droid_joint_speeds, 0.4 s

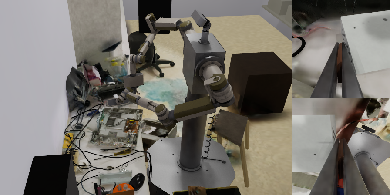R joints -24 37 -112 -106 -72 -51, 389 -308 33, -2 13 -99, -93 -36 -3, 0. L joints 29 106 -41 -94 30 39, 538 -232 23, 15 -75 -64, -98 -19 -1, 0. Camera 502 1559 1296, -9 -82 -56, -99 11 0

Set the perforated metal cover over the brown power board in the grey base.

[0.10, -0.03, -0.06, 0.08, -0.06, 0.02, 1.00, -0.06, -0.06, -0.15, 0.10, 0.02, -0.18, 1.00]
